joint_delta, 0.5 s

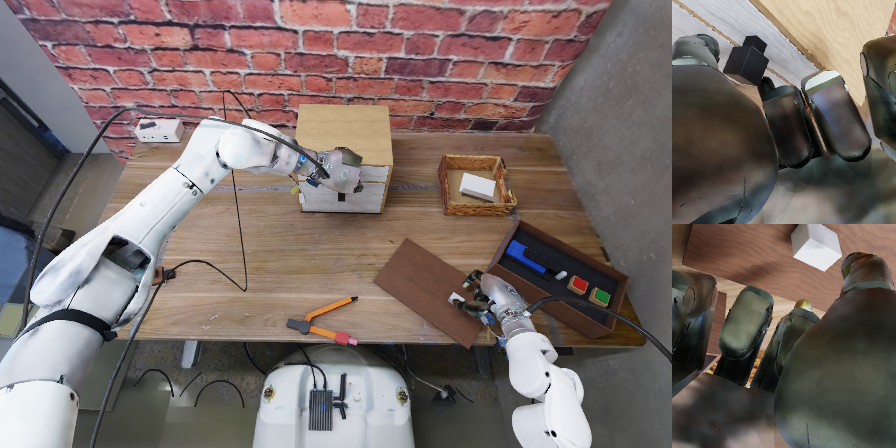R joints -92 -31 5 -134 -39 -37 18, 422 -302 63, 40 52 -76, -79 61 0, 38, tips 40 -137 241, 42 -185 242, 32 -140 150, 53 -143 143, 67 -149 120. L joints -8 27 59 -71 110 -51 24, 673 -6 187, 57 -1 -82, -1 -100 0, 42, tips -9 140 240, -8 193 238, 4 149 142, 22 154 133, 41 162 118. Camera 148 3 833, 52 0 -85, 1 -100 0

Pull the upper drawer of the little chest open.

R499497505488499493509504t500500500i500500500 L497498504506505503510476t503508497i503491498
